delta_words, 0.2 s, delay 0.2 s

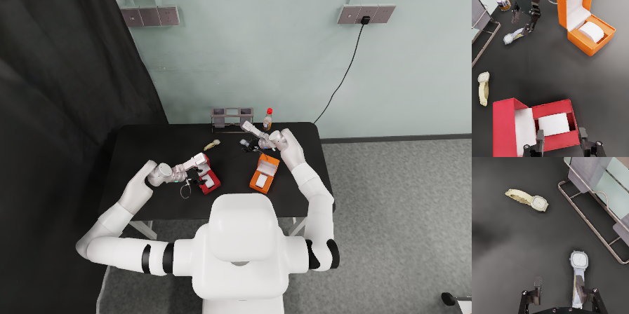R 73 1146 734, -55 75 38, 50 -7 86, 47. L -151 1070 512, 55 76 35, 45 8 -89, 48. Camera 1227, 1 87 50, 100 -1 0

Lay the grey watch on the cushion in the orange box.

R right 22 down 10 away 11 tipnear 3 cw 7 open 1 L right 11 up 2 near 3 tipnear 2 cw 1 tipright 1 open 1
